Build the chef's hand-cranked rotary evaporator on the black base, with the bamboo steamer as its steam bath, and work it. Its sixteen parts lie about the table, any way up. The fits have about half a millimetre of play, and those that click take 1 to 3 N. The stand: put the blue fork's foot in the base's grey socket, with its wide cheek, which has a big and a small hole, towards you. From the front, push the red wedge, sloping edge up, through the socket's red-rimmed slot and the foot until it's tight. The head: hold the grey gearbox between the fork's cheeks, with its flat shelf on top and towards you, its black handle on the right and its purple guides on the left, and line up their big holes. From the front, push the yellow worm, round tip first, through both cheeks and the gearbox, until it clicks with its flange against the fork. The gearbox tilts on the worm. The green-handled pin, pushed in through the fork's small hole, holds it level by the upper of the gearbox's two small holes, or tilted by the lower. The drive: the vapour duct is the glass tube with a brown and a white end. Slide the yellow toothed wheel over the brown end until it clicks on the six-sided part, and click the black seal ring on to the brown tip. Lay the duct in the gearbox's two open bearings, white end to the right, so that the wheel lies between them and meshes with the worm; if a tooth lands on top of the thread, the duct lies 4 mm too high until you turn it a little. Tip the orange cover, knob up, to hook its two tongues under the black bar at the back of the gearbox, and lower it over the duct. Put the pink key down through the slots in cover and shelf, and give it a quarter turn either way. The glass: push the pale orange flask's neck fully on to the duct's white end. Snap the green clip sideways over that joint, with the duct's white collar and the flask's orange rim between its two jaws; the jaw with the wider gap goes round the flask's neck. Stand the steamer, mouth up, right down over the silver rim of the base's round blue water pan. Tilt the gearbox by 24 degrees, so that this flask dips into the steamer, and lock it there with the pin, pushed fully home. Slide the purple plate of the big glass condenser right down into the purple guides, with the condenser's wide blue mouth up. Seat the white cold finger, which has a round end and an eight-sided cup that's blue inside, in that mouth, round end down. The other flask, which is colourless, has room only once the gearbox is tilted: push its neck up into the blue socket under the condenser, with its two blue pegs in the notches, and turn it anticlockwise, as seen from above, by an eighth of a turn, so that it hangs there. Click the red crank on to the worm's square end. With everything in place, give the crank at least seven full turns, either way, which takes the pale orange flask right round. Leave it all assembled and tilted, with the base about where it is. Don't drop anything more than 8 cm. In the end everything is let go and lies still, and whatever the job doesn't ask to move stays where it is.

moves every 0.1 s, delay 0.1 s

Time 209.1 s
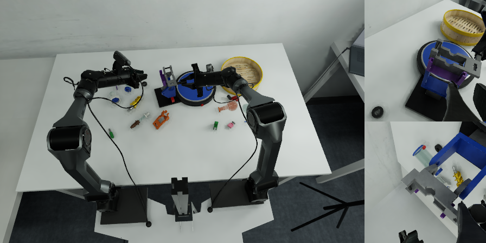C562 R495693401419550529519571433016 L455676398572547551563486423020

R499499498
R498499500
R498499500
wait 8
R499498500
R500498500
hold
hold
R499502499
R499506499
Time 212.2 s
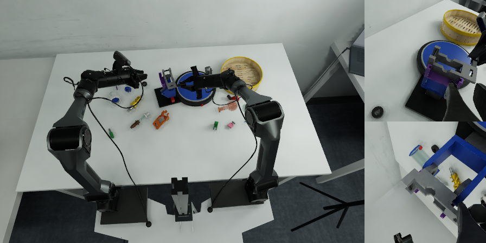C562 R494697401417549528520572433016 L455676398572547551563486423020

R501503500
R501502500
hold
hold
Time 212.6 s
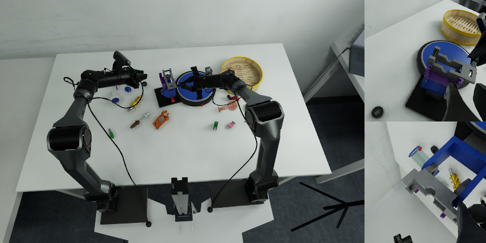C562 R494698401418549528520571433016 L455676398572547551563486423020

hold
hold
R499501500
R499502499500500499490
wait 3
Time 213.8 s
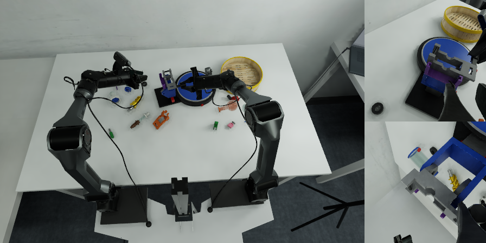C562 R494698400418550529520571433016 L454679397570552548563485424025

L491536490487498511500
L489537489487498512500
L487540488486497514500
L488534489488497512500
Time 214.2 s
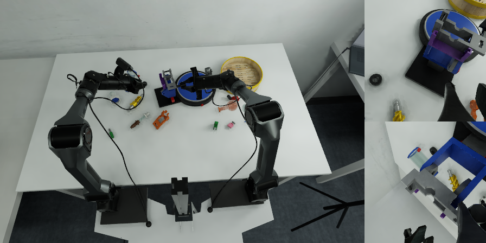C562 R494698400418550528520571433016 L451688394564565542566481427025

L485536488487496513500
L481537488487496515500
L485531490490497512500
L481532489490496514500
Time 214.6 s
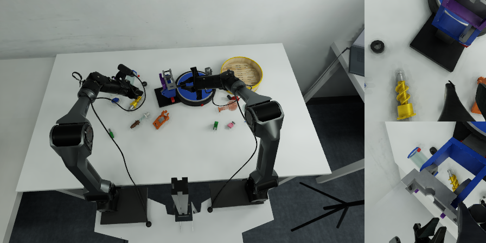C562 R494698400418550528520571433016 L445700390552579532572480434025

L478533488489495516500
L483526491492496512500
L480525491492495513500
L478525492493495514500
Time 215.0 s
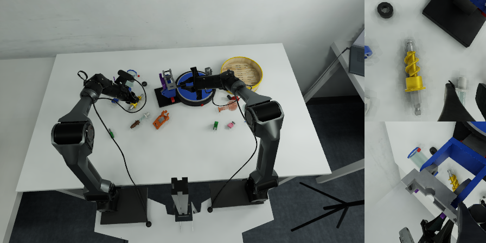C562 R494698400418550528520571433016 L439707386540588526577483438025

L482520494494496512500
L482519494495496512500
L483517494496497511500
L485515495496497510500
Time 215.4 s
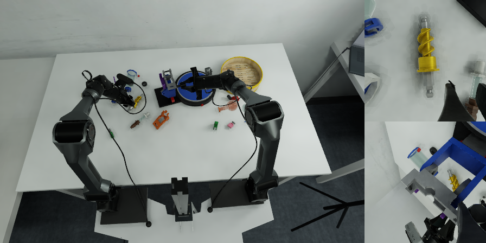C562 R494698400418550528520571433016 L434712385529593522581488443025

L486514496497498509500
L488512496497498508500
L490510497498498508500
L492508497499499507500
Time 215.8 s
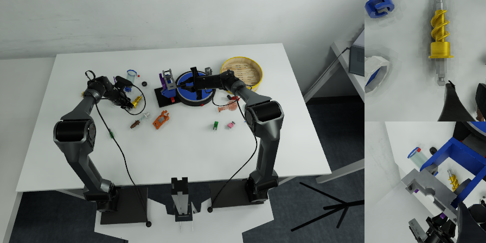C562 R494698400418550528520571433016 L429715383519596518584493446025

L492508498499499506500
L492508498499499506500
L492508498499499506500
L493507498499499505500
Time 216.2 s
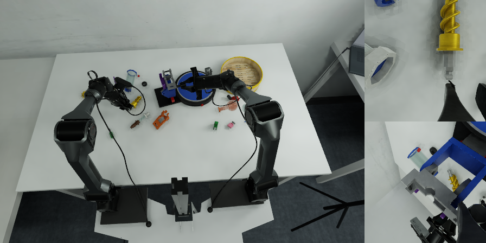C562 R494698400418550528520571433016 L426717382514598517585497448025

L496506499500500504500
L498505499
L500504499
L500504499
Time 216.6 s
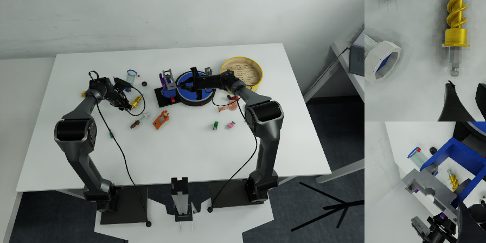C562 R494698400418550528520571433016 L425717382512598516586498449025

L500503499
L500503499
L500502500
hold
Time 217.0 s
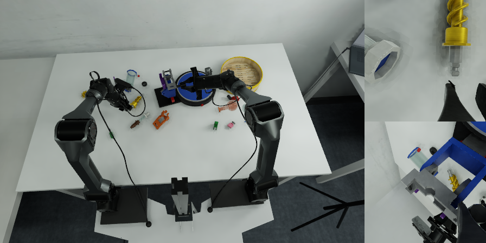C562 R494698400418550528520571433016 L425718382511598516586499448025

hold
hold
hold
L501510501
L502518502
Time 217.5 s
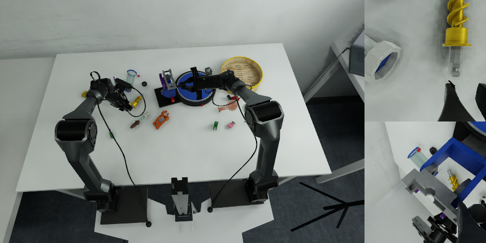C562 R494698400418550528520571433016 L425719382511598517585500448025

L503522503
L503520503
L503515504
L502512503
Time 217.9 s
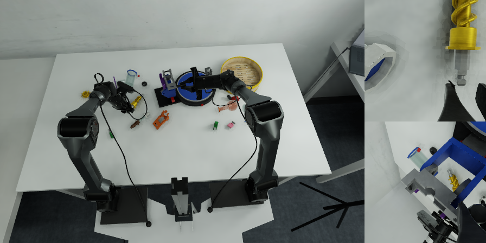C562 R494698400418550528520571433016 L426725383510598516586500448025

L502510503
L503509502
L503506501
L503506501
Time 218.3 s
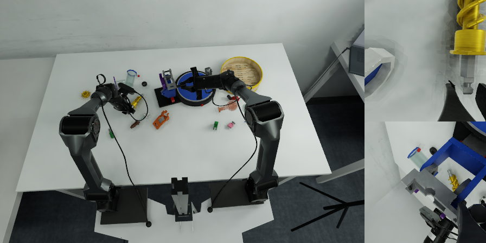C562 R494698400418550528520571433016 L426728384509598517586500448025

L503507501
L503507501
L503505501
L502502501
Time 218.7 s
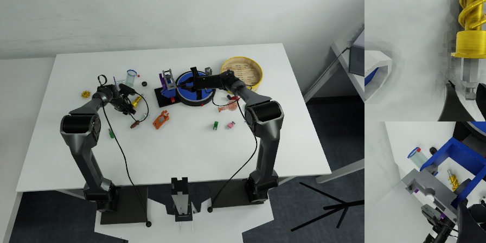C562 R494698400418550528520571433016 L426730384510598517586500448025

L502500500
hold
hold
L502500500
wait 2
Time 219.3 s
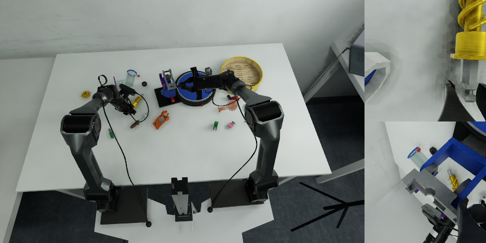C562 R494698400418550528520571433016 L426731384510598517586500448025

hold
hold
L500500500500500500475
L500500500500500500475
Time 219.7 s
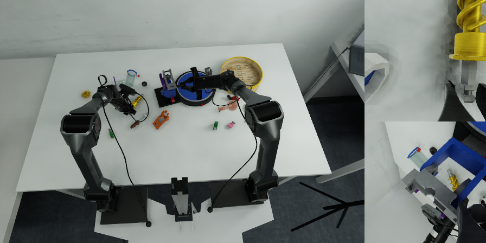C562 R494698400418550528520571433016 L427731384511598517586500448019

L500500500500500500488
L500500500500500500491
L500500500500500500491
L500500500500500500491
L499496500
L499492499
L499483499
L499473499
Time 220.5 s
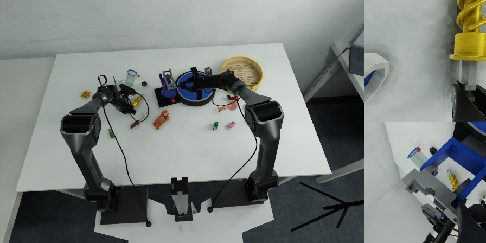C562 R494698400418550528520571433016 L427730384511598516585499448010

L499475501
L498481503
L497488504
L497491503
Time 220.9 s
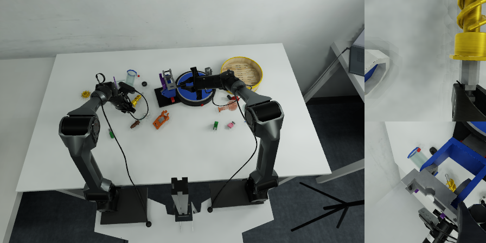C562 R494698400418550528520571433016 L427726383511598515585498447010

L498493503
L498495502
L499498501
hold
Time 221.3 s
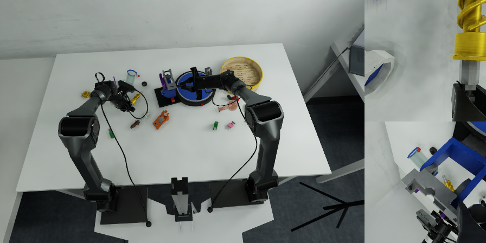C562 R494698400418550528520571433016 L427724384511598516585499448010

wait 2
L509495493501497499491
L517490487502495497491
L526487478503492495491
L531487473503492493491
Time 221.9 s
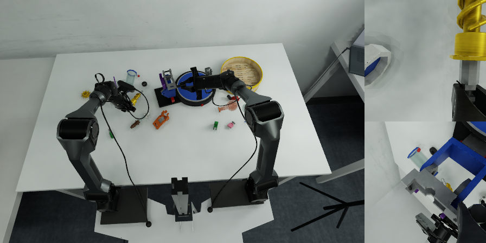C562 R494698400418550528520571433016 L430720380511598518588499452010

L533487471503490492491
L532488469503490492491
L530488468503489491491
L529489467502489491491
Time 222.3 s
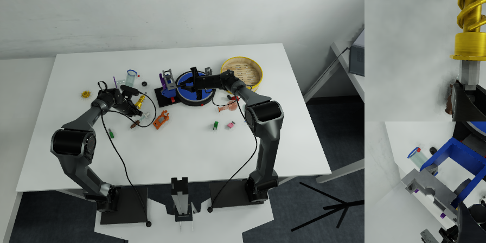C562 R494698400418550528520571433016 L440715370516596523592494461010

L527491465502489490491
L525493464502489490491
L523494463501489490491
L521496462501489489491
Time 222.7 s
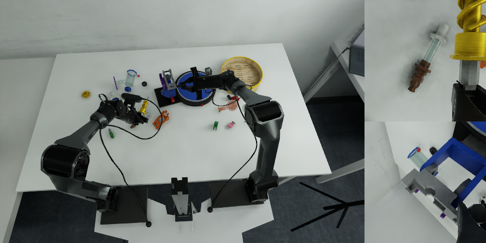C562 R494698400418550528520571433016 L448712359522594528595486472010

L520498460500488489491
L518499460500488489491
L524499464499488485491
L529498469499488482491
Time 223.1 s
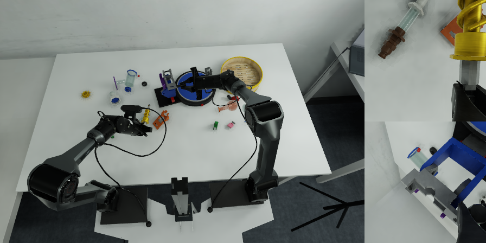C562 R494698400418550528520571433016 L454710345529590531596475484010

L536495488499489481491
L540493505499491482491
L540492515499493484491
L540493522499493485491
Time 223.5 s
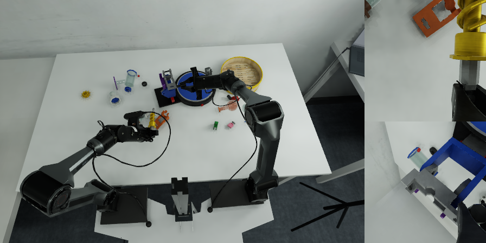C562 R494698400418550528520571433016 L465708343543584534590456495010

L540493525499493486491
L539494526500493486491
L538495528500492487491
L538497529499491487491
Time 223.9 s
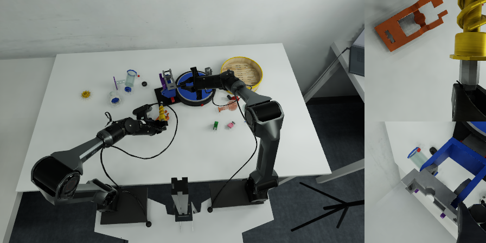C562 R494698400418550528520571433016 L477706351553577536582442503010

L532499526499491490491
L528501525499491491491
L524504523499491493491
L520505521499492494491
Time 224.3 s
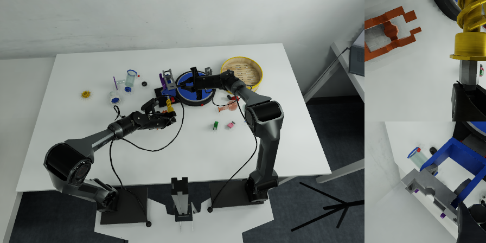C562 R494698400418550528520571433016 L486705359557571540574434511010

L516505518499493496491
L513505515500495497491
L510505513500496498491
L508506510500497499491
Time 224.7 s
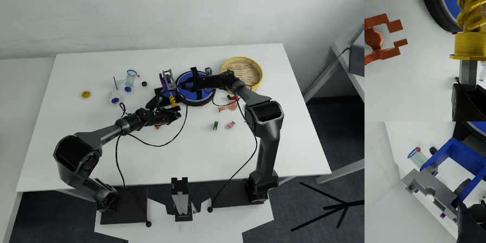C562 R494698400418550528520571433016 L491706365558568544569430518010

L505505510
L503505509
L501505510500499501491
L499505510
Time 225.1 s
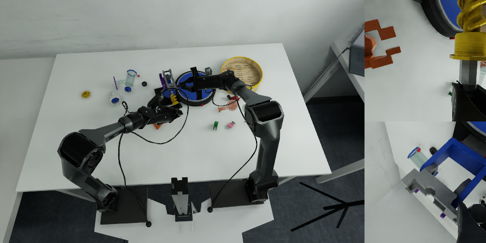C562 R494698400418550528520571433016 L493706368558568545567429519010

L499505508
L499505505
L499505502
L499505501
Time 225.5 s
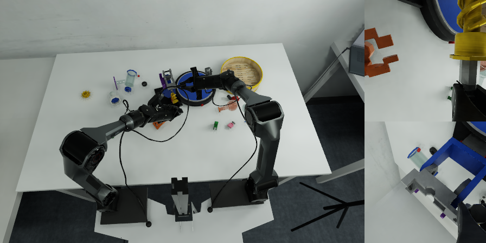C562 R494698400418550528520571433016 L492706370558568546567429520010

L499505501
L499505500
L500504500
L500502500
hold
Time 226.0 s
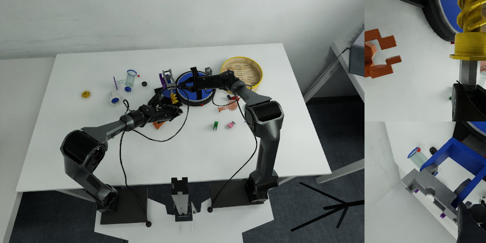C562 R494698400418550528520571433016 L492707370558568545568429521010

hold
hold
L499500505
L498500508
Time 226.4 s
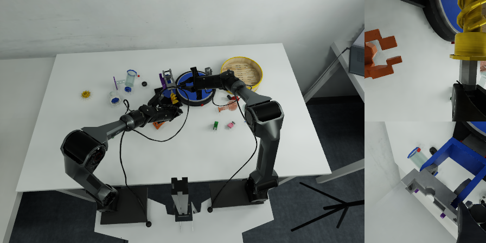C562 R494698400418550528520571433016 L492707370557568545568429520010

L498500510
L499500506
L499500505
L499500506500500499491
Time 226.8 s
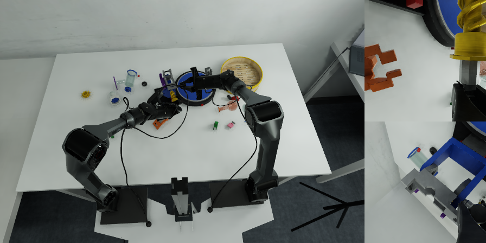C562 R494698400418550528520571433016 L491707373557568546568430520010

L498500508
L498499508
L499499505
L500499502
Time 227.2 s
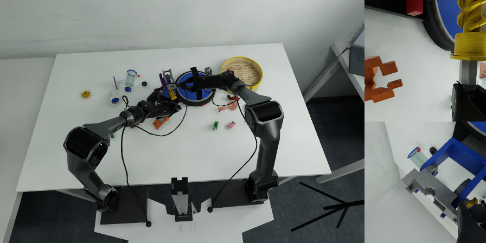C562 R494698400418550528520571433016 L491707375557568546568430519010

hold
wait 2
L500499504
L499499507
L498499507
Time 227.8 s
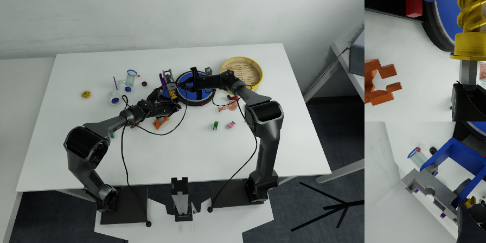C562 R494698400418550528520571433016 L490707376558568546568429519010

L498500506
L498500506
L498500506
L498500507
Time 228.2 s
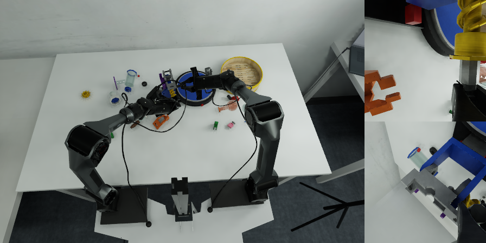C562 R494698400418550528520571433016 L490707378558568546568429519010

L498500507
L498500506
L499500504
hold
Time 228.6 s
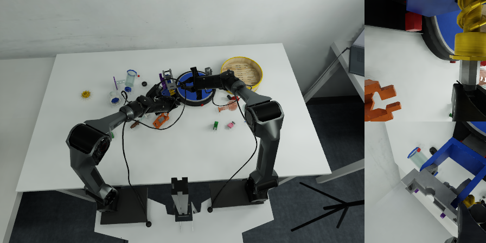C562 R494698400418550528520571433016 L489707381558568546568429519010

hold
hold
hold
L498500503
L497500507500500499491
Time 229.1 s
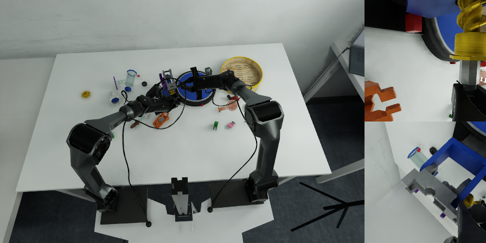C562 R494698400418550528520571433016 L489707381558568545568429520010

L496500510
L497499510
L498499510
L498499509
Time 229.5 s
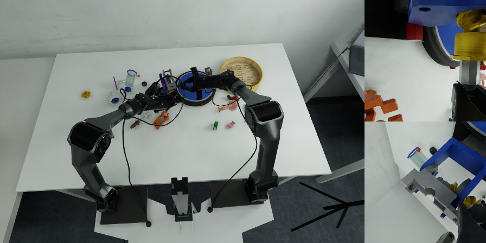C562 R494698400418550528520571433016 L488707384558567546567429520010

L498500507
L498500507
L498500507
L498500507
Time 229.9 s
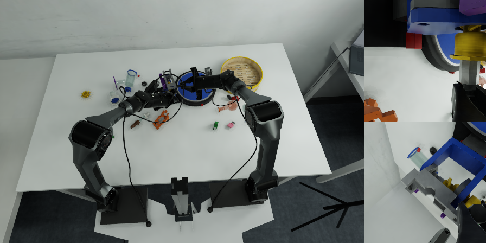C562 R494698400418550528520571433016 L487707386558567546567428520010

L499500504
L499499502
hold
hold
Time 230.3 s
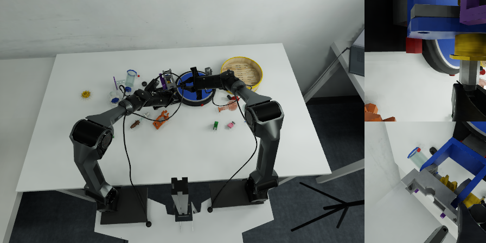C562 R494698400418550528520571433016 L487707388558567545567429520010

L499499503
L498499505
L497499506
L498500507500501500491
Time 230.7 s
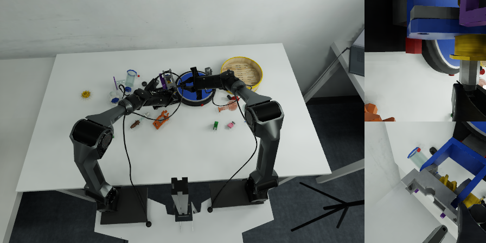C562 R494698400418550528520571433016 L487707388559567545567428520010

L498500505
L499500503
hold
hold
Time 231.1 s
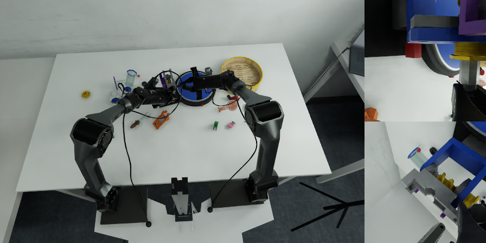C562 R494698401418550529520571433016 L486707389559567544567428520010

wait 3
L499500502
L499500502
L499500503
L498500505
L498499506
L498499508
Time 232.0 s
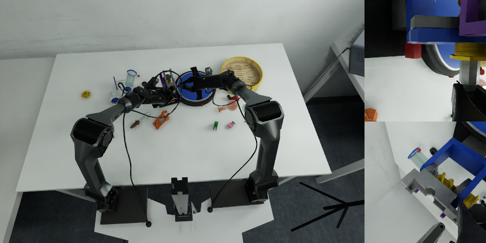C562 R494698401418550529520571433016 L486707390560567543567428519010

L496498508501498501491
L494497510502497501491
L494497510502497500491
L494497510502497500491
